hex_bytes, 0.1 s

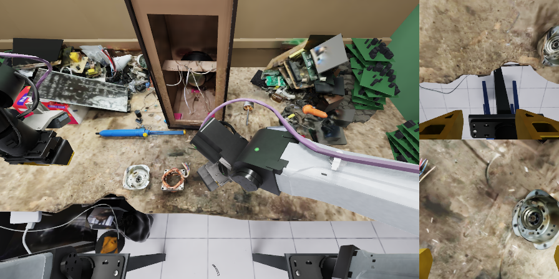R 38 446 200, -10 89 44, 82 -18 55, 92. L -365 375 176, 0 100 -1, 100 0 0, 37. Camera 556, 0 85 53, 100 0 0

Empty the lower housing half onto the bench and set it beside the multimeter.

7D888280F7A984E8CF000800800800800800800991
